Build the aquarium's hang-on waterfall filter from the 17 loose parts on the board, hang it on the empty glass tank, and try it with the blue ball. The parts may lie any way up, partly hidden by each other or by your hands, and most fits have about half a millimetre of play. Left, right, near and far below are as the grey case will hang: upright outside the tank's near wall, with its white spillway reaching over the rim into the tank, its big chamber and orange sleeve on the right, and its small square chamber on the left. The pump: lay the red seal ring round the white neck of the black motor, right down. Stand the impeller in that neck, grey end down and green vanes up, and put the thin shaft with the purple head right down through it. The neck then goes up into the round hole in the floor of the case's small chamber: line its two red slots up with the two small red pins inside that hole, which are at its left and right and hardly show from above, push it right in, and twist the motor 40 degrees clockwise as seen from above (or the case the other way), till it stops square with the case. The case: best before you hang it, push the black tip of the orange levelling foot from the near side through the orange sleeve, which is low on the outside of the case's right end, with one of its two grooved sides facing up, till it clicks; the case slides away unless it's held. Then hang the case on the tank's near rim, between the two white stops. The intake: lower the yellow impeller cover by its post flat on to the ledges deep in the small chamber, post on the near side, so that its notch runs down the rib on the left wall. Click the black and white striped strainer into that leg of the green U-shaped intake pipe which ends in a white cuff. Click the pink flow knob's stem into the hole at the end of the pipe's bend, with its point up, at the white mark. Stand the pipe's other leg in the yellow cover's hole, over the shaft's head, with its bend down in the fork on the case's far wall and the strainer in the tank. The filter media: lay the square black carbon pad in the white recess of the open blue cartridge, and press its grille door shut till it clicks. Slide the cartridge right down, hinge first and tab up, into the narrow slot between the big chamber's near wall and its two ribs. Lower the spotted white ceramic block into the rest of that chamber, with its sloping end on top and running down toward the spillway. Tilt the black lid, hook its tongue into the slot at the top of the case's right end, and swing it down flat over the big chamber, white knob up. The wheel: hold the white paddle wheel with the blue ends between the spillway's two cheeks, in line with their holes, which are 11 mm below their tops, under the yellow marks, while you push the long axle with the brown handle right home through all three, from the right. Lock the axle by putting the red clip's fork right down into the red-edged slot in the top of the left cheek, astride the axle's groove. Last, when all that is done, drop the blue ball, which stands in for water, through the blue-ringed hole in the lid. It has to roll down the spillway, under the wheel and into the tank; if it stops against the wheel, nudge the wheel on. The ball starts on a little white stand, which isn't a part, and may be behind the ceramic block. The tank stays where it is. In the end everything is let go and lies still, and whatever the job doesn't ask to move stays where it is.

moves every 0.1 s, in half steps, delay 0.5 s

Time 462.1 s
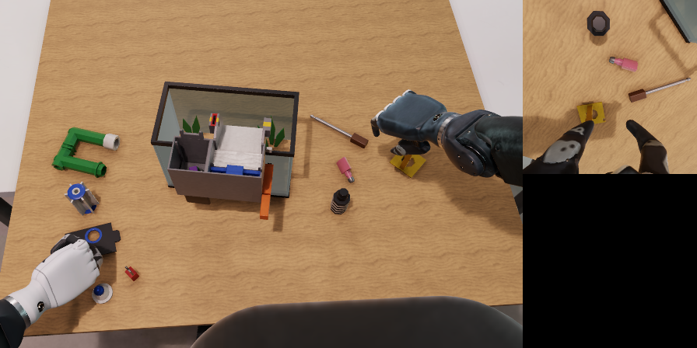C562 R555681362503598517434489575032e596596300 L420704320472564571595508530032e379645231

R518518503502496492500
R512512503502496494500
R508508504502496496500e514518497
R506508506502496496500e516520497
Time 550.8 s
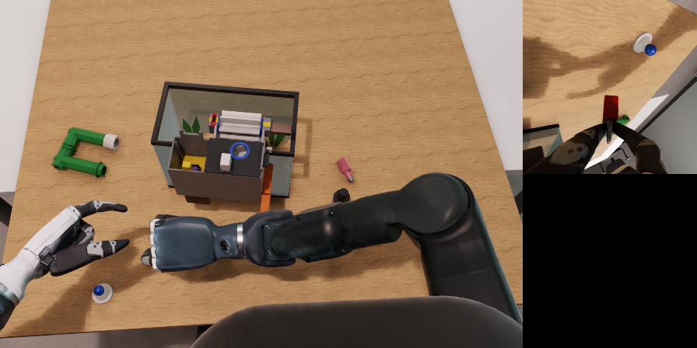C562 R456689316438571533422450462003e556639310 L450664316594526520478507597045e381612248

R548500505469522518500 L523536487488484461494
R544488507471522520500 L521538487486484461500
R542486507473522522500e553566455 L523532491488486461500
R542486507473522522500e549574449 L522528493490484461500
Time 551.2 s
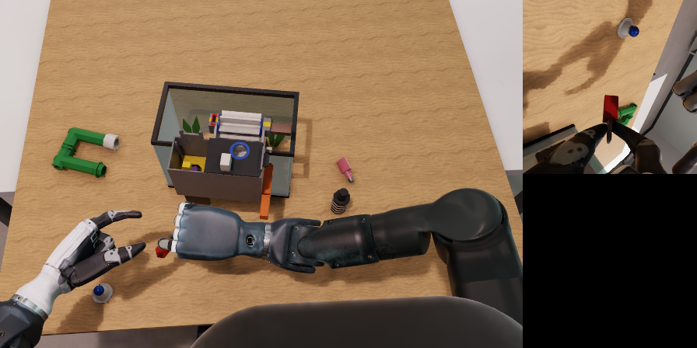C562 R462684318432567529427433484003e568647308 L456667315596504527473517595045e380629247

R544500501469520520500 L524526493490484459500e547616451
R542502499467520518500 L524526493492484459500e557612449
R540492504471522520500 L524528493490484461500
R536486502473520520500e524566439 L526526494492486461500
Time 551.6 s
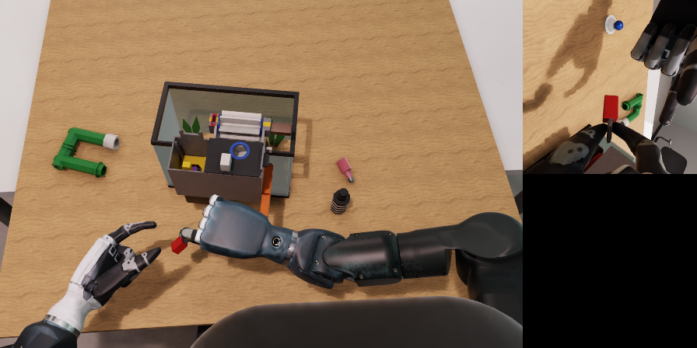C562 R470680319427563527437423509003e578657303 L461671314592482536470528591040e382649241

R532490500475518519500e513582425 L524518495494488466500e571586454
R522504493479512515500 L516514497495490476500
R507516486486504507500 L516514497495490476500
R500510492 L516512499495490476500
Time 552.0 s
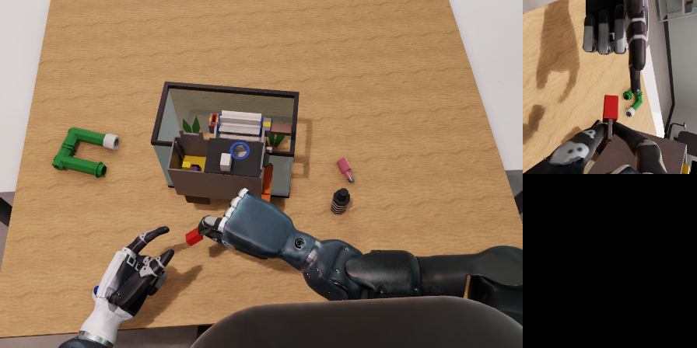C562 R477677320422557525452419533003e585668295 L465675314580461546469540587040e391669234

Re488532471 L518510497497492476500e571554456
Re486536467 L510506497499494484500e557542457
R494506492 L506510496495492484500
R494508492 L510510497497492482500
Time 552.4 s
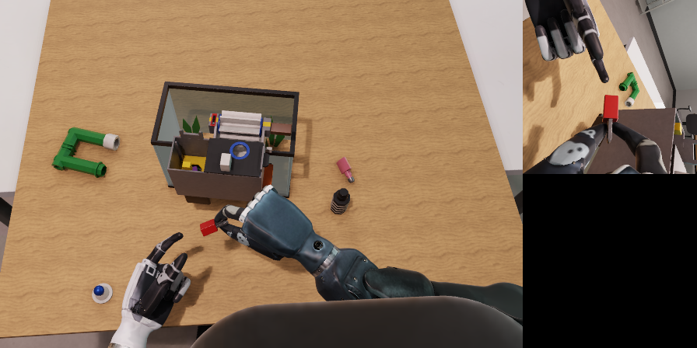C562 R483674321419552526465420548003e588678285 L469678313567448553472548583040e402684227

Re485524477 L514508499497492480500e566536466
Re484530471 L514508499497494482500e573534460
R494504494 L506508498497496488500
R494508492 L500506498498498496500
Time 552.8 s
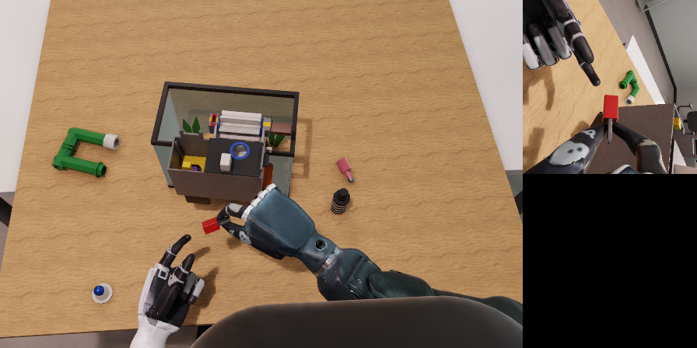C562 R483674321419552527466420550003e587682281 L472679313557441557475553581040e413692221

R496502498
hold
hold
hold
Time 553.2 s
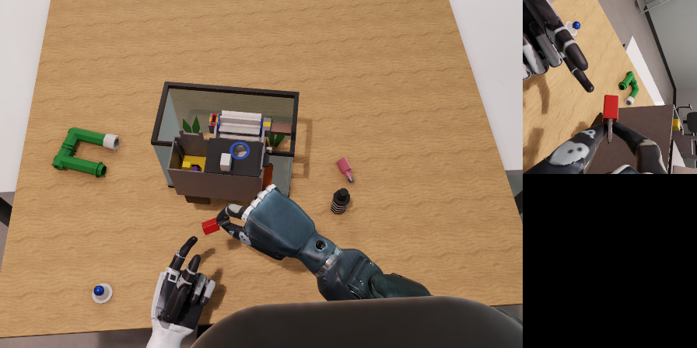C562 R483674321418551527466420549003e585685278 L474680313548435560478557579040e423697216

hold
hold
hold
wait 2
L509484513490500499500
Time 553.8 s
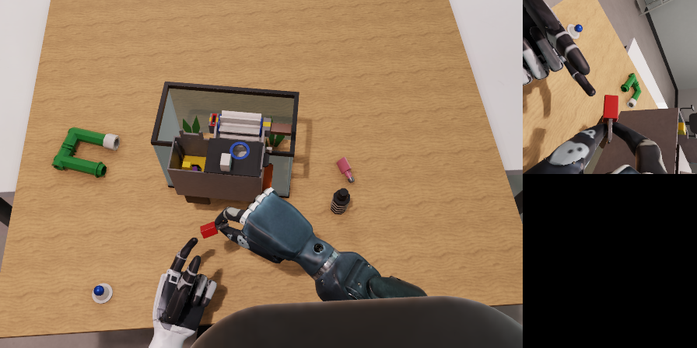C562 R483674320418551526466420550003e585686277 L474680313547435560478557579040e424698215

L521466525482498501500
L522452529492500500500e538518530
L524452528e544520529
L511476519
L506490508
L502496502
hold
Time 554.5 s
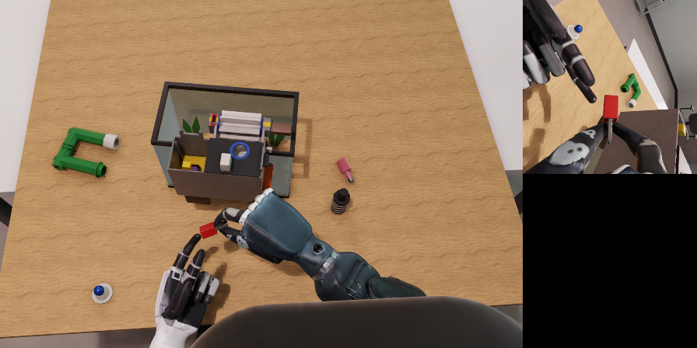C562 R482674320418551526466420550003e584686277 L476678315548442566476563574040e425699218

hold
L500500502498500500463
L500500502498500500463
L500498502500500500488
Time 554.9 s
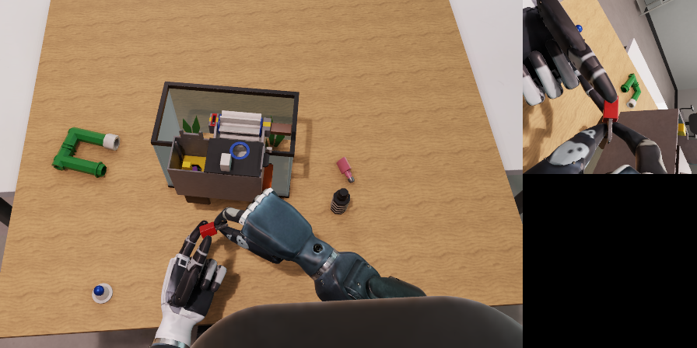C562 R482674320418551526466420550003e584686277 L479674318547440565477563574040e430701220

L500498500500500500488
L500498500500500500488
hold
hold
hold
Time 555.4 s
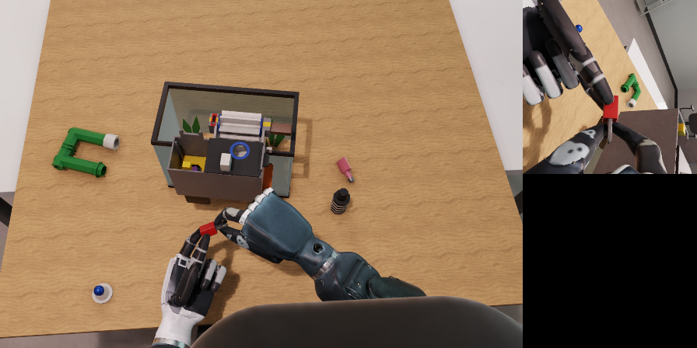C562 R482674320418551526466420550003e584686277 L479674318547441565477563574016e430701221

hold
R502500500500500500525
R502500500500500500525
R500500500500500500515
R500502500500500500505
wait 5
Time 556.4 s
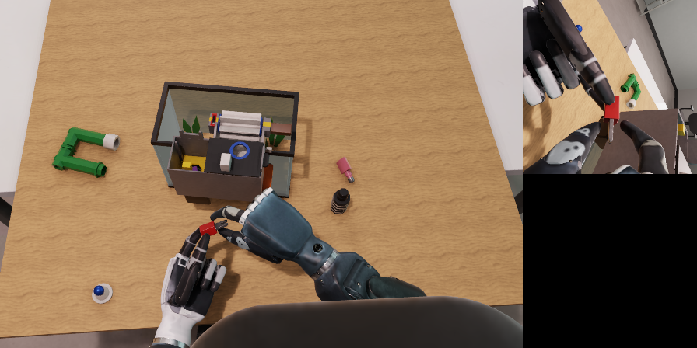C562 R482674320418551526466420550019e585686277 L479674318547441565477563574016e430701221

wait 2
R520488493
R539476486
R551470485
R555476487e534508468
R536488494e516512471
R512504493
R500508494
hold
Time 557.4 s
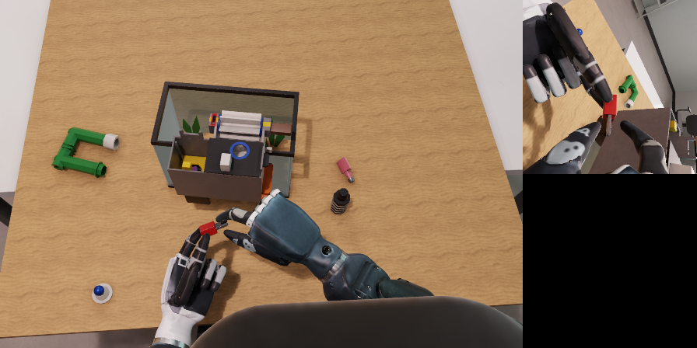C562 R486671318417550526466419549019e587686276 L479674318547441565477563574016e430701221

hold
hold
hold
hold
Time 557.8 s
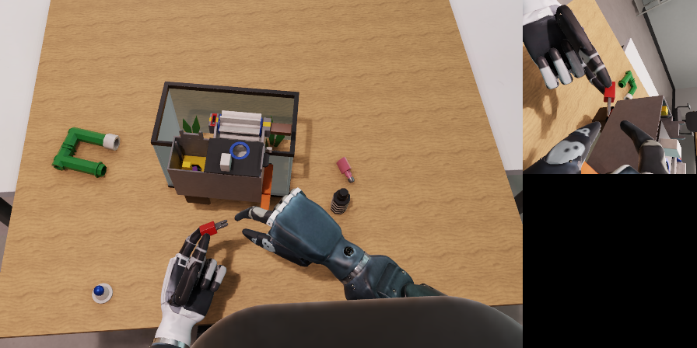C562 R492668318418550527467420549019e591687272 L479674318547441565477563574016e430701221

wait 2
R530498502495500490509
R560494506489500483509
R581486515491500479506
R585490515493502480510e560466494 L502484508501504510490
R585494515493504480509e555472485 L501468516503510520490e472490536
R580500507489504483506 L499450520509512525490e461482552
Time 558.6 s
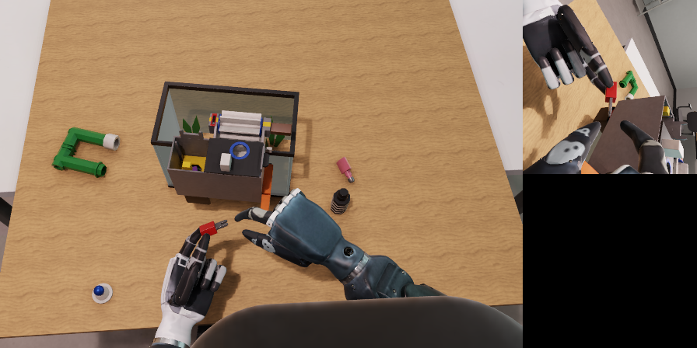C562 R493670316419554523463423552022e594685272 L479674318547441565477563574016e430701221

R552504503493504488500 L495462514507506514490
R556500505493506488509 L499464514507506516490
R566502500489504485509e541474482 L503462516507510520490
R584498507489508483506e549468477 L501450520509512525490
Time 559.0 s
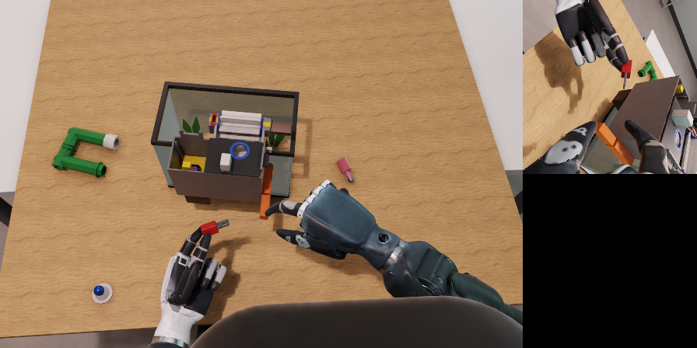C562 R506667319426564520455431556029e603680273 L479673319551444565476563574016e429700223

R554502503493506490500 L497464514507508516490
R552506499493506490509 L497464514509508517490e453460551
R566504496489508487509 L501466518507510520490e444448561
R582502501487512483505 L499454522509510525490
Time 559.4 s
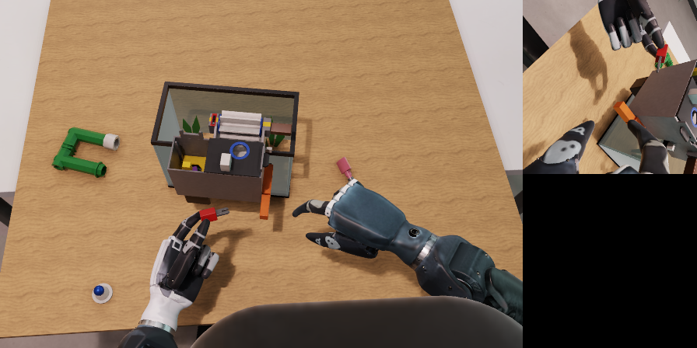C562 R517667318432572515450439562034e611675271 L479667322562449560473558577016e422697230

R556502501493508488500 L499464514507506516490
R556502499493510490506e528478474 L499468514507506516490
R567504492487512489506e534474466 L501472518507510522490e451432551
R579508493487514487500 L499464524508510527490e442414561
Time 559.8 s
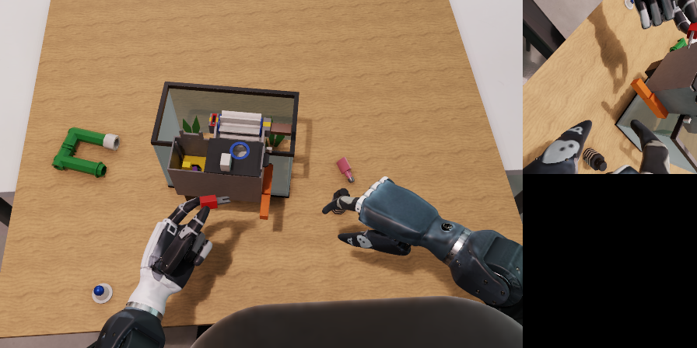C562 R529667318438577512448448568040e618670267 L479661325571455554472552580016e415691240

R554508495493510490500 L493470520509506519490
R555510491491512491500 L497472516509506517490
R565510486485514491500 L501478516505510520490
R579514483483516487500 L501468520507512524490e461412544
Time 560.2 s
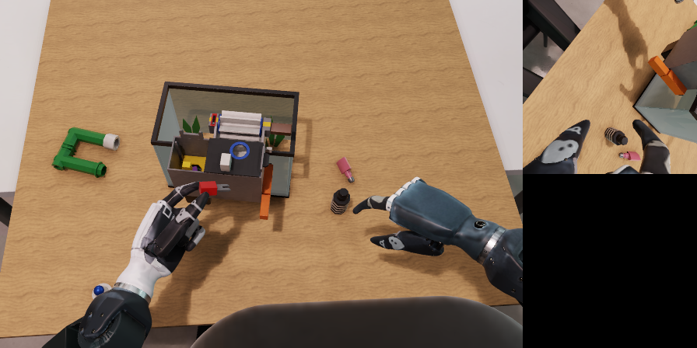C562 R540667317444583509448457574044e625664263 L480655328579463548471546584016e407683249

R557512489489512489500 L497472516507506516490e468422534
R557514487491514491500 L497472516509506517490
R565512480486518493500e533444448 L501476518507510520490
R578518477485522491500e536428438 L501472522507512524490e478416531
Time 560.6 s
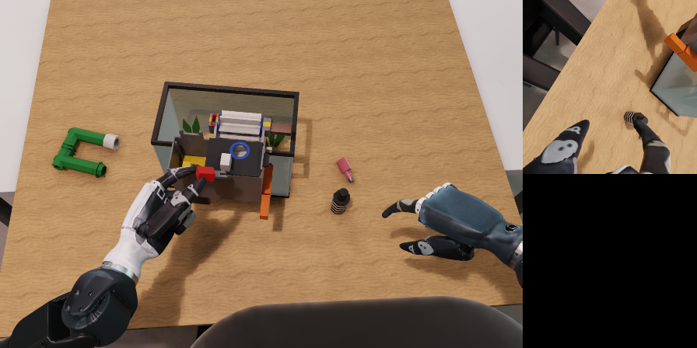C562 R551668315449586506452465580044e631658257 L479651331586473543469540586016e400671257

R559514486491516489500 L497476516507506516490e481428523
R531510492494508492500 L497470520509508523490
R508504496 L500472526508516531490
L500466532512518535490
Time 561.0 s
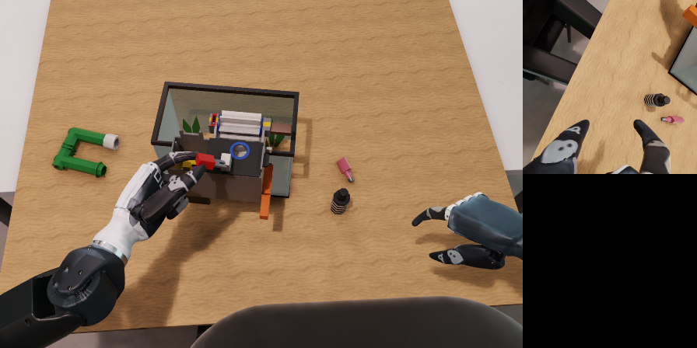C562 R562670312454589503457474587044e636652249 L479647335591483537470533589016e395658263

L496464536514514537490e498402528
Re504480498 L500472534512516537490e504402530
Re506476500 L502472536514518537490
R504496502 L502474536514516537490
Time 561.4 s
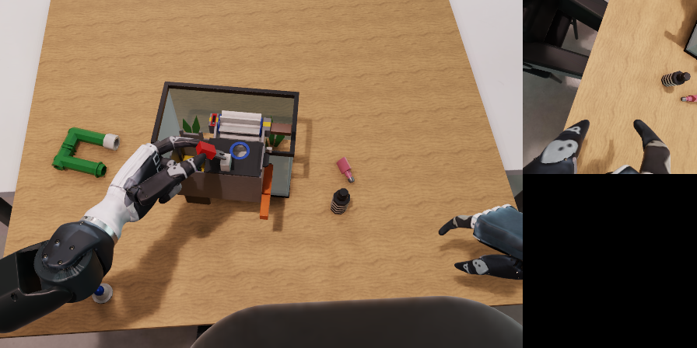C562 R571672310458591502464481591044e640644242 L479645338596497529472527592016e392645267

R502494504 L502482534512516537490e522420527
R500496502 L504488534512518537490
L504486536512518537490
Re504480500 L506492534510516535490
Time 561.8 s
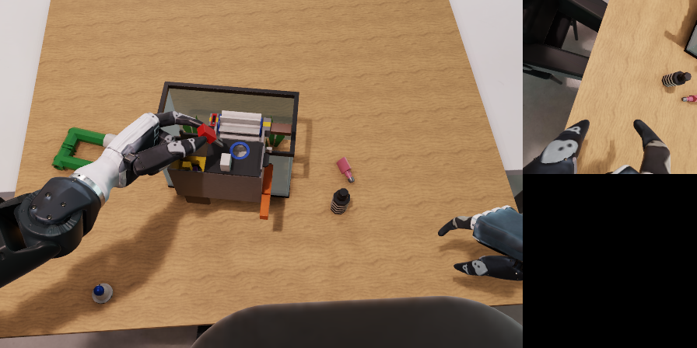C562 R570672310458591501464482592044e640642242 L479642344597519518479516597016e392629273

Re504478500 L506498534512516537490
R504494504 L506506532510518537490
R500494504 L508510533510518535490e546446529
R498496502 L509504521507512520490e535452518
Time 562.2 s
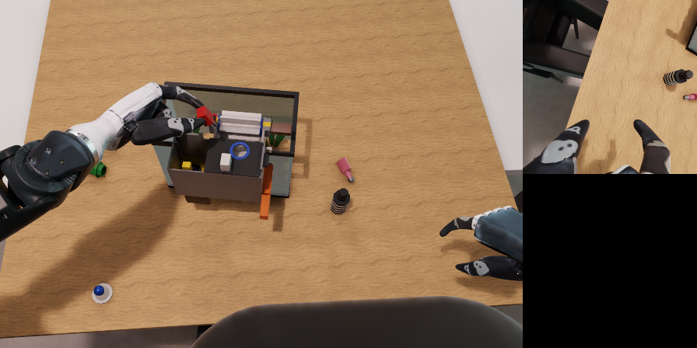C562 R571672310458591501464482592044e641640242 L478641350590542508488506599016e396617278

R500496502e502482500 L507506510503506512490
R500496504e504478502 L504512504504504508490
R502494504 L500520504502504508490
R500492504 L502520502500504506490e516480507
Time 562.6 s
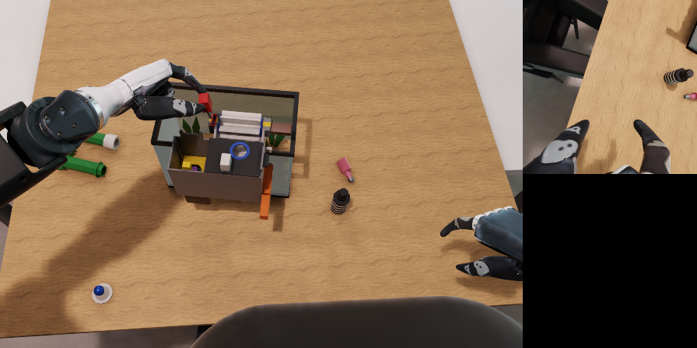C562 R571672310458591501465483592044e641638242 L478643357578563502499498600016e402608283

R500494502 L502520502500504506490e518474505
R500496502 L500514504502502506490
Re502480502 L502508506504502504490
R498496502e502476502 L502510504
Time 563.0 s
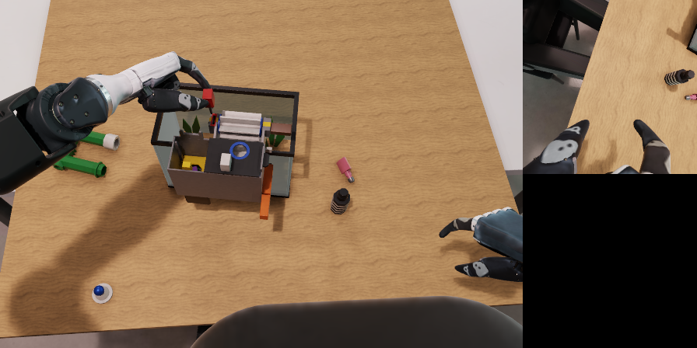C562 R571673310458591501465483592044e642636242 L479644360572569501504495600016e407603285

R502494504 L502510504e514486505
R502492506 L500506502e512484503
R500496502
R498496502 L504494500
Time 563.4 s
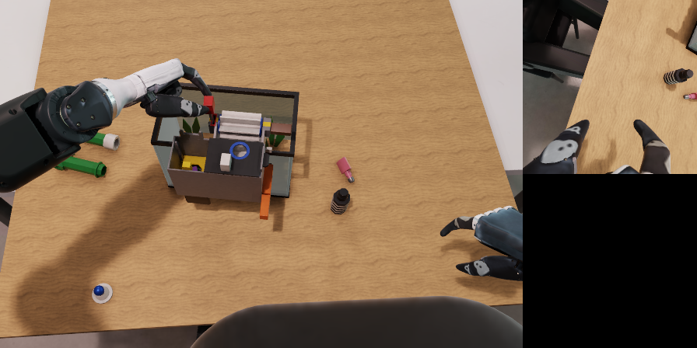C562 R571672310458591501465483592044e642635243 L479649360570572499506496600016e409600286

R498496502 L504496500
R500496502
hold
hold
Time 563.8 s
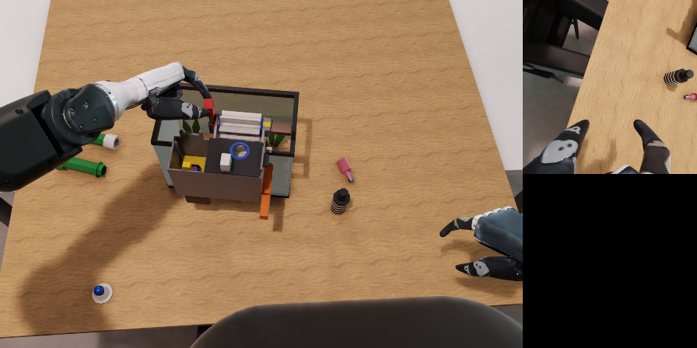C562 R571672310458591501465483592044e642633243 L479651360569573499506496600016e411599287

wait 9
L502506500506504504490
L502512502510508507490
L502512502508506506490
L500510502
L498508502
L496506502
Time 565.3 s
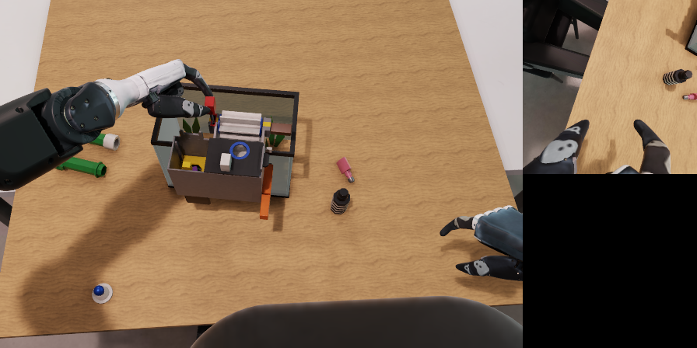C562 R571672310458591502465482592045e642632243 L479650360569573499507495600016e411599287

L496506502
L496506502
L496506502
L496506502
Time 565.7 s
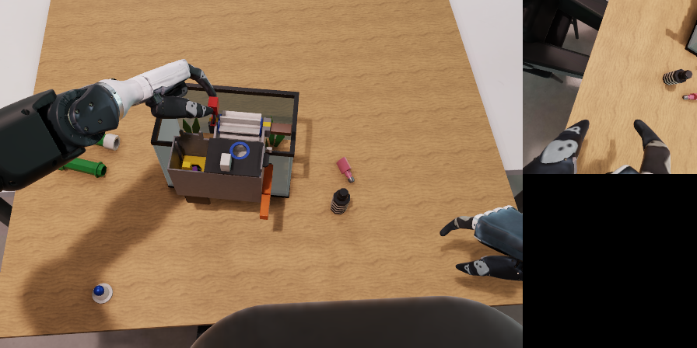C562 R571672310458591502465482592045e642632243 L480650360567574500510491599016e411599288

L496506502
L496504500
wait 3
L496502500498502500490
L496502500494506502490
L496502500496504502490
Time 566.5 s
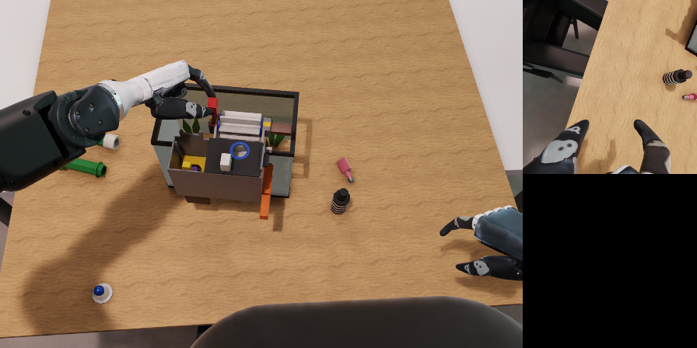C562 R571672310458591502465482592045e642632243 L480651361567575500510491599016e411599288

hold
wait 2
L502500498
L504502498
L504504498
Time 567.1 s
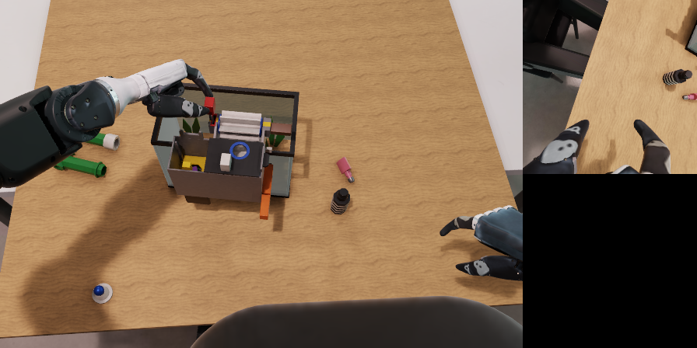C562 R571672310458591502465482592045e642632243 L479651361566575498512493599016e412599288

L504504498
Le508490502
Le506490500
hold
L500494502
L500496502
hold
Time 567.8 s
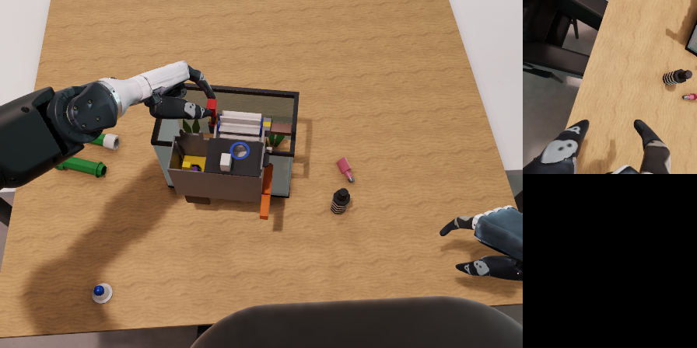C562 R571672310458591502465482592045e642632243 L480652360566575497513493599016e412599288

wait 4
L500500500
L500502502
L500504502
L500508502
L500510502
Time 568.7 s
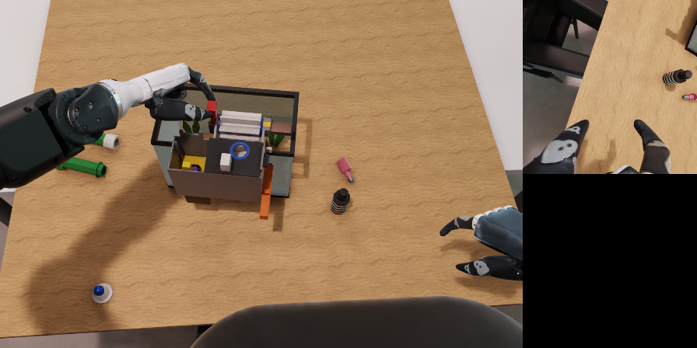C562 R571672310458591502465482592045e642632243 L480653360566575497513493599016e413598288

L498514502
L498518502
L500500500
L500500500
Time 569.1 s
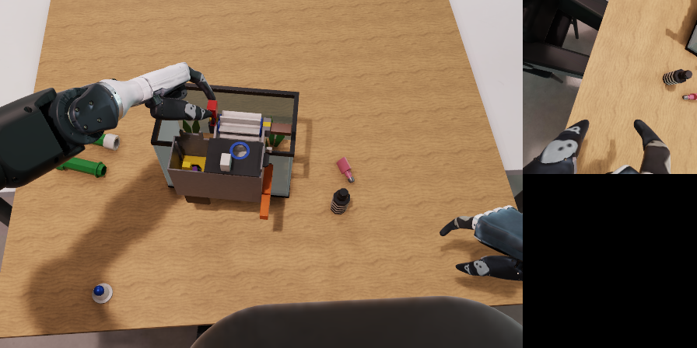C562 R571672310458591502465482592045e642632243 L480652361566575497513493599016e413598288

hold
hold
hold
L498504500
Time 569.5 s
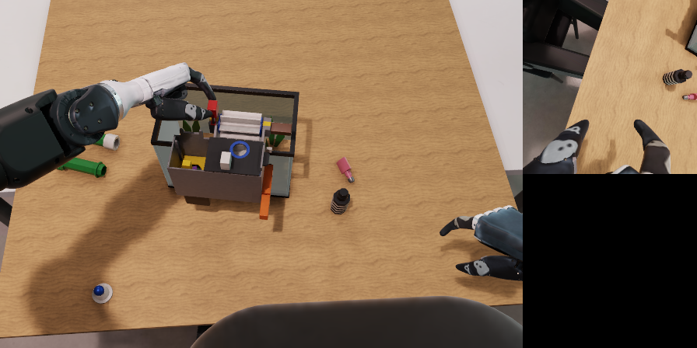C562 R571672310458591502465482592045e642632243 L480653361566575497513493599016e413599288

L496506498
L496506498
L498508498
L500512498
L500514500
L500518498
L500518498
L500514500
L500516500
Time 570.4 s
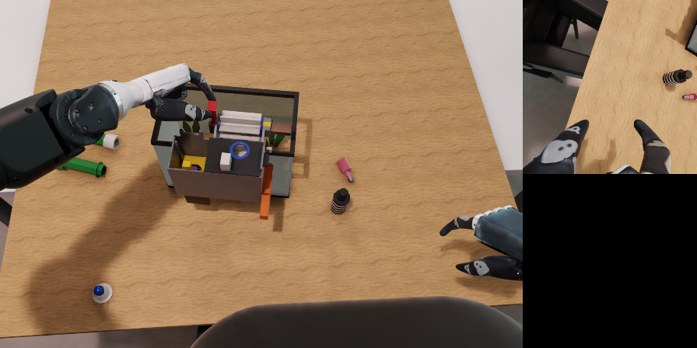C562 R571672310458591502465482592045e642632243 L480653361566575497513493599016e413599288

L500516498
L500514500
L500512500
L500500500
